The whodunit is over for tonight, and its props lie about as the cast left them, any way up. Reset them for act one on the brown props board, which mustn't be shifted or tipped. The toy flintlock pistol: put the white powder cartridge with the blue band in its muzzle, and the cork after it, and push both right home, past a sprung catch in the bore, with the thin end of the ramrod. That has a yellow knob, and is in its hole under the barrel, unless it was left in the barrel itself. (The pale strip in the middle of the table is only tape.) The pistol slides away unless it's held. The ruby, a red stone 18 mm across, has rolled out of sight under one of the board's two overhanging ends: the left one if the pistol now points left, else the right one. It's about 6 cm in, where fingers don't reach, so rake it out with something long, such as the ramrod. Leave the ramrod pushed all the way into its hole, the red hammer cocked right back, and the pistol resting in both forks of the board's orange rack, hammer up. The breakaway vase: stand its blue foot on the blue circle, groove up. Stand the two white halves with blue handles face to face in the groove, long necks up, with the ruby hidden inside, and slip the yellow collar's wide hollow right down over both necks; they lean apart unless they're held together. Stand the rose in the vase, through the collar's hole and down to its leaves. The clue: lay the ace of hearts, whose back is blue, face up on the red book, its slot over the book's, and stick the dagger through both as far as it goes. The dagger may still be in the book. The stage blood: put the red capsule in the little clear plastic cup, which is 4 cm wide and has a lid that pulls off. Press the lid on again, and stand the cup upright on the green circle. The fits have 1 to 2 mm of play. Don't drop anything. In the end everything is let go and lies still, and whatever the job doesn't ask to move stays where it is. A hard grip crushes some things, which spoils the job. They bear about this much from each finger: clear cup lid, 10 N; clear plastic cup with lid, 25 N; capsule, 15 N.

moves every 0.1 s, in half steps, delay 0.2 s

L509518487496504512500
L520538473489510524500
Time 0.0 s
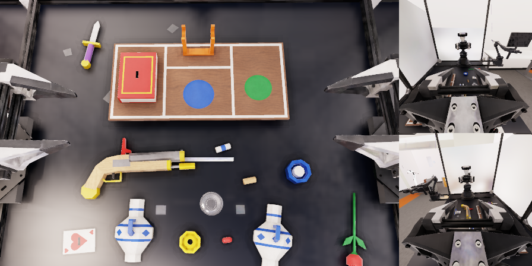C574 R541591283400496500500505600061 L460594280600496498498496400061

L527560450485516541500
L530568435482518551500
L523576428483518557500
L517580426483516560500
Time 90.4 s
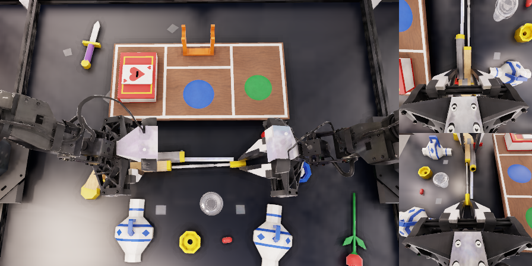C574 R520668280425566497497500600013 L469670280536593501507499400039

R496500502
R493500502
R489500502
R488502503
R485502504
R480502503
R483504503
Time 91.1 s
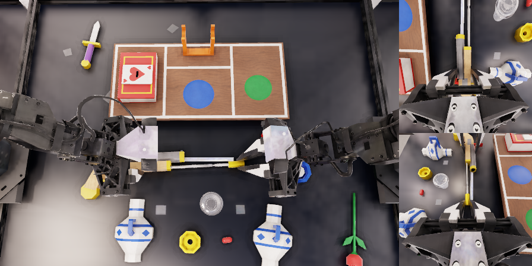C574 R519668280425566497497500600013 L469670280536593501507499400039

R490506503
R496506502
R498504503
R500506503
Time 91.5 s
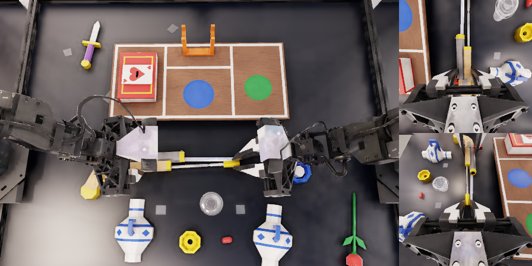C574 R517667280425566497496500600013 L469670280536593501507499400039

R500506503
R500506503
hold
hold
hold
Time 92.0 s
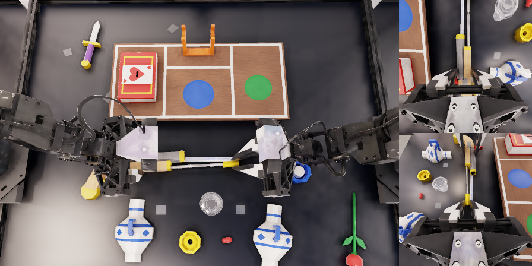C574 R517668280425566497496500600013 L469670280536593501507499400039

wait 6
R497498498
R490496497
R487496498
R482494497
R480492497
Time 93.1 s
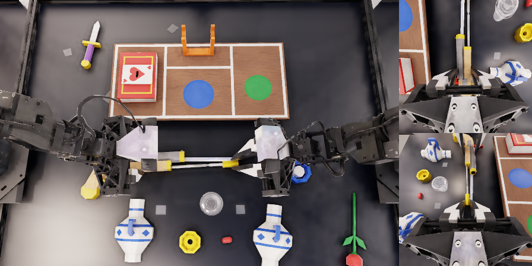C574 R516668281426567497496500600013 L469670280536593502507499400039

R481492496
R480492497
R478492496
R479494495
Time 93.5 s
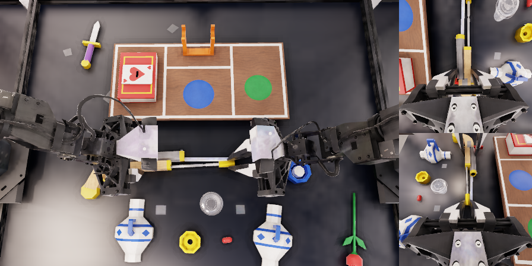C574 R514668281426567498497500600013 L469670280536593502507499400039

R478494496
R476492495
R478492496
R478492496
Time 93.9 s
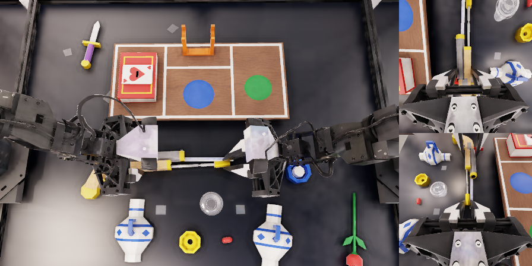C574 R512668280426567498497500600013 L469670280536593502507499400039

R478492496
R479490495
R479492495
R476492495
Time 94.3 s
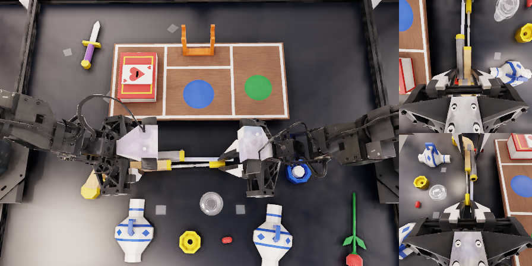C574 R509668280426567498497500600013 L469670280536593502507499400039

R478490496
R478490496
R478492496
R478490496
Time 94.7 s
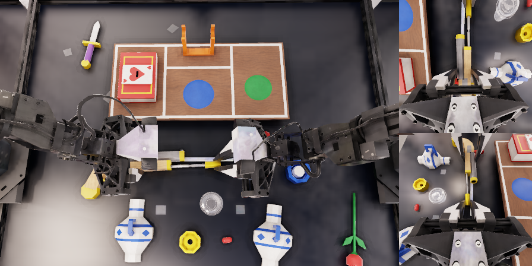C574 R507669280426567498497500600013 L469670280536593502507499400039

R478490496
R475490497
R476490495
R476488495
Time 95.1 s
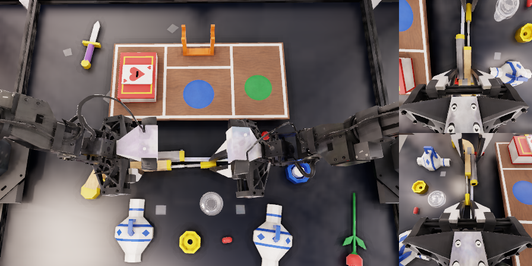C574 R504669280426567498497500600013 L469670280536593502507499400039

R477490498
R478490496
R476488495
R475488497
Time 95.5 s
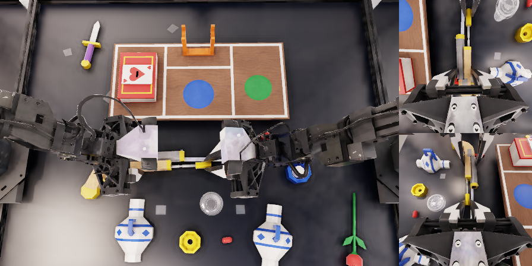C574 R502669280426567497497500600013 L469670280536593502507499400039

R477488498
R478490496
R476488495
R478490496
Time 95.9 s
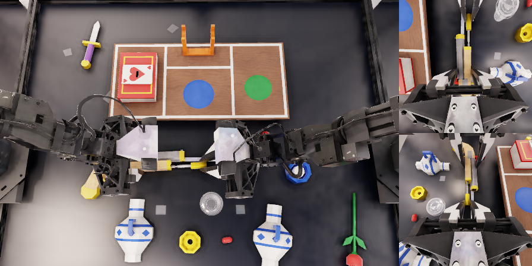C574 R499669280426567497497500600013 L469670280536593502507499400039

R478488496
R475488497
R480488497
R480488497
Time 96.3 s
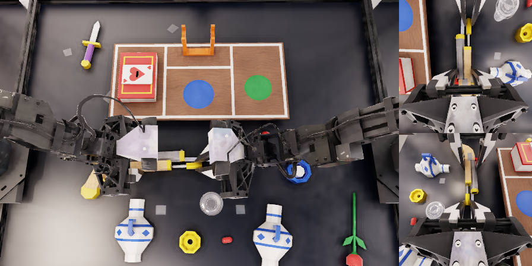C574 R497669280426567497497500600013 L469670280536593502507499400039

R480488497
R480488497
R479488495
R485490497
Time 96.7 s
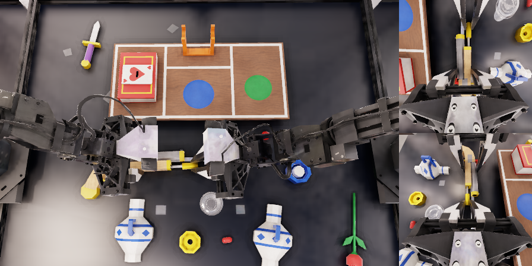C574 R494669280426567497497500600013 L469670280536593502507499400039

R488488496
R491488498
R492488497
R492490497
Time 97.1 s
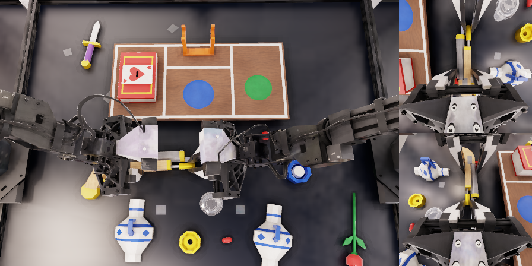C574 R493669280426567497497500600013 L469670280536593502507499400039

R492488497
R492488497
R494488498
R494490498
R495490496
R494490498
R494490498
R496492499
R496492499
R496492499
R497494498
R497494498499500502514
R497494498499500502510
R497494498499500502508
R504504501
R504504501
R504504501
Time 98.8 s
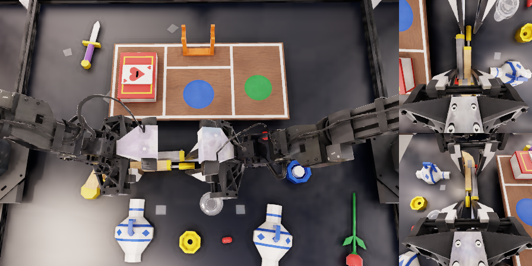C574 R492667279425566497497501600023 L469670280536593502507499400039

R506504499
R504506501
R506506499
R504506501
R516504502 L500482500
R529502501 L502462501
R551484505 L503436502
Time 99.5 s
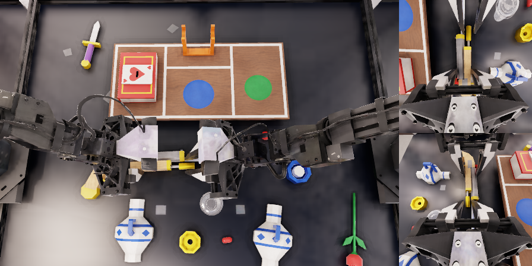C574 R492667279425566497497501600023 L469670280536593502507499400039

R567466507 L508418506503500500490
R560454547506508492500 L513406532516500502490
R550456584509514487500 L520402557529500504490
R542466618513520482500 L524408589542498506490
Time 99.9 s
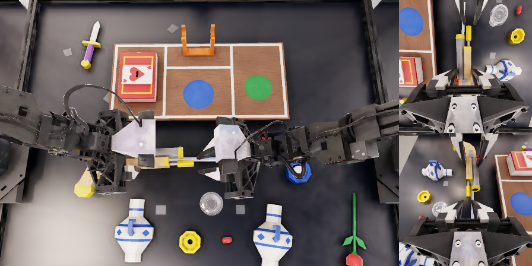C574 R499662280425566497496501600023 L469660281535594503507500400039

R542478632513522479500 L523416611551494508490
R547482629511520476500 L523422627557488507490
R546478626509518477500 L522426633560484507490
R551468620505514479500 L522428633563482509490
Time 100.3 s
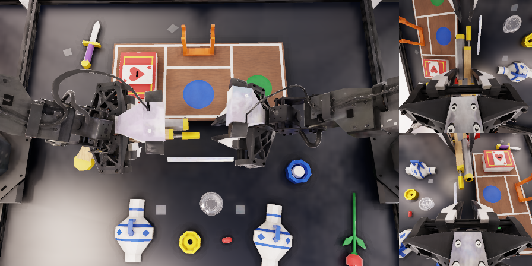C574 R507655298431572509507493600023 L472646295531592526507525403039

R557464614497514480500 L523428631564482507490
R566456606490514483500 L524426629568482505490
R572452598489512484500 L528424627572484503490
R579446585489506487500 L535428618575488503490
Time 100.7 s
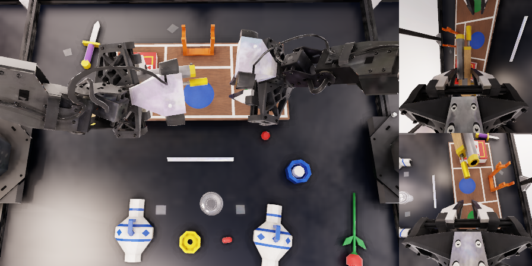C574 R517649318442580517512488598023 L476635316523577559513558419039

R580438577489500492500 L543430611576492501490
R578426563487494498500 L553442596576498501490
R574416555485492504500 L563454583576504501490
R532410551487488508500 L577486561572518506490
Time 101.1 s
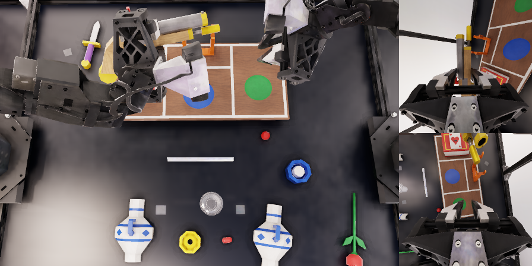C574 R530638332448584514512491599023 L482625336518547587515586451039

R489408552488486509500 L586512546570526509490
R432432545491488506500 L577538524552528511490
R398462541492490501500 L561550512536526512490
R375484532493494500500 L534542505521516505490
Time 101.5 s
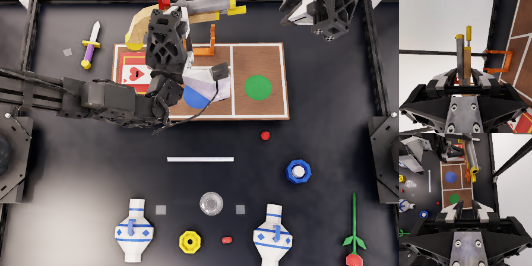C574 R535621341443582507506496600023 L495627346527512596507599486039

R366496520496492499500 L516528505513508502490
R371502509496494499500 L505512506507502498490
R380506504496496499500 L500502507506500495490
R398510500 L498492509505498494490
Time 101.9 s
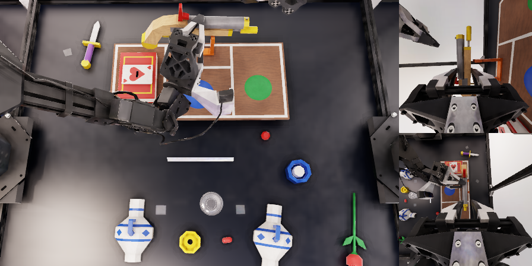C574 R515616347442582503503498600023 L501637346537504593499600496039

R411512496 L497486508505498494490
R434512496498496499500 L497484508505498494490
R449512495 L496484509505498494490
R470508497 L496484509505498494490
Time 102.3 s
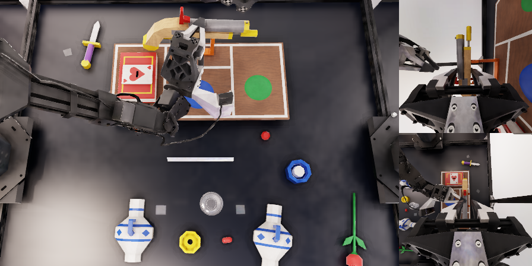C574 R499617347443582501501499600023 L501639346537504593499600496039

R483508500 L496484509504496495490
R490508500 L495488506505496496490
R491508498 L499490504
R493506500 L502494501
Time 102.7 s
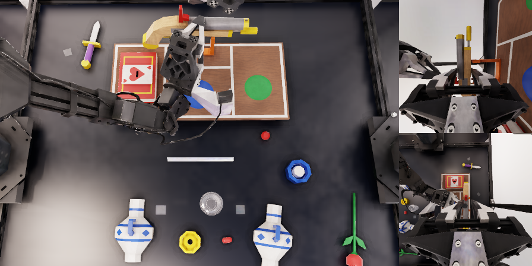C574 R495617347443582501500499600023 L501638347537502593501600497039

R493506500
R494506498
R495504496
hold
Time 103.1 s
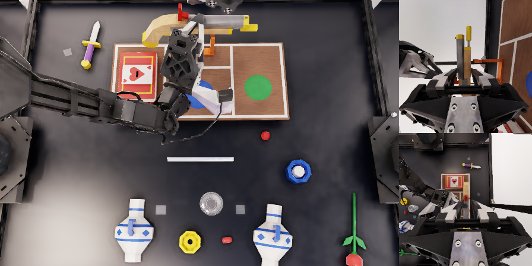C574 R494618347443582501500499600023 L501637347536501593501600499039

hold
hold
hold
hold
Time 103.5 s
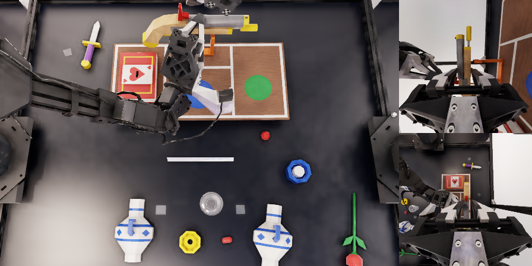C574 R494618346443582500500500600023 L501637347536501593501600499039

L497506500
L496510499
L494512501
L494514501
L496514499
L496516499
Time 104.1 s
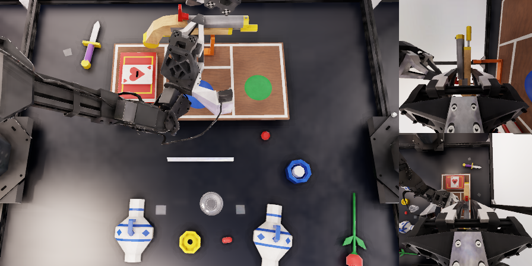C574 R494618346443582500500500600023 L501638348536500593503600499039

L496518499
L496518499
L496518499
L496518499
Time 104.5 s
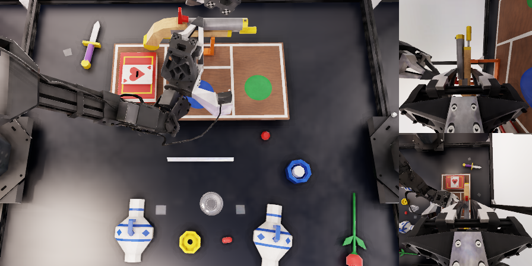C574 R494618346443582500500500600023 L501640348536500593502600499039

L497518500
L497512500
L497506500
L497504500
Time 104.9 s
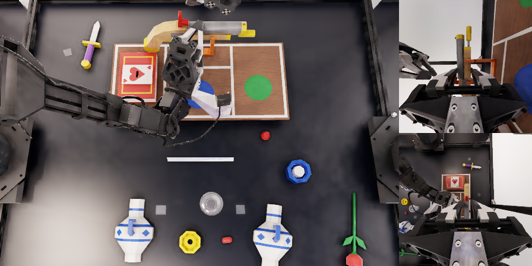C574 R494618346443582500500500600023 L501642347536500593502600499039

L497506500
L497506500
L497506500
hold
hold
L497504500
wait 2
R501526498500500500484
R500552497499500502484 L497504500
R501568496500500500492
